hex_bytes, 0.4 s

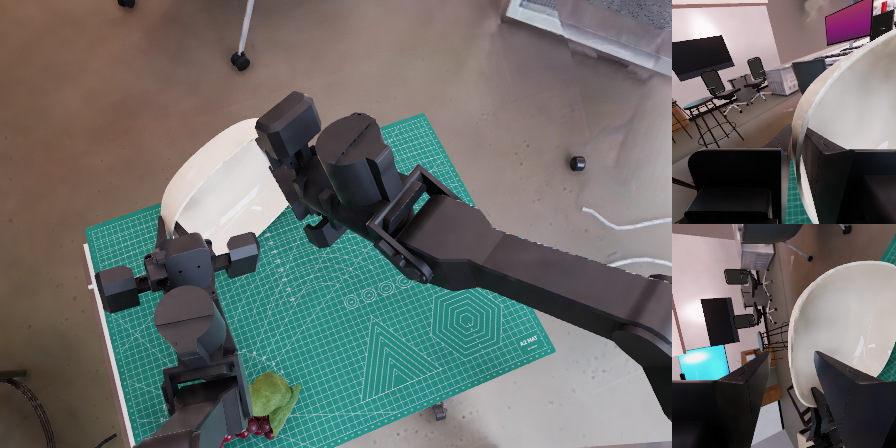R -76 555 329, -68 40 62, 27 91 -31, 39. L -213 633 276, -41 11 90, 89 25 38, 4. Camera 813, 0 92 40, 100 0 0

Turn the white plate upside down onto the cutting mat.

7D08338317F47F881982B800800800800800800FFF
